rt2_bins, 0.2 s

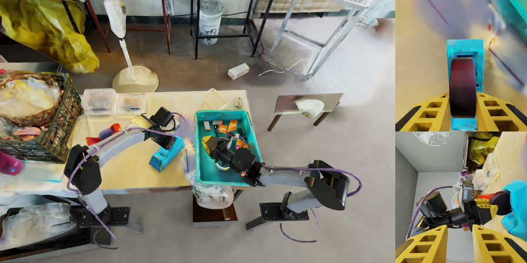R 251 -41 224, 67 74 -2, -1 -2 -100, 23. L 312 132 123, 26 -20 -94, -63 -78 -1, 22. Camera -144 17 987, 50 -3 -87, -3 -100 2

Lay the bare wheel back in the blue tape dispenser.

0 128 128 128 128 128 128 191 128 128 123 128 128 128 228
